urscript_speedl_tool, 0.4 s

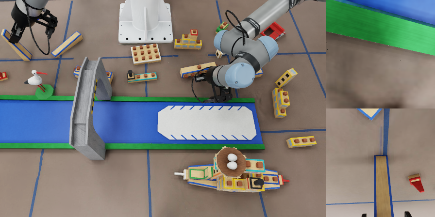R -562 657 614, -69 72 -5, 7 -1 -100, 57. L 215 770 525, -14 82 56, -97 1 -25, 50. Camera 791, 4 91 42, 100 -5 0

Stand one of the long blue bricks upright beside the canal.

speedl(in_tool([0.000, 0.000, 0.000, 0.00, 0.00, 0.00]), a=5) # right
rq_move(88) # right
speedl(in_tool([0.002, 0.000, -0.001, -0.02, -0.01, 0.01]), a=5) # left
rq_move(223) # left
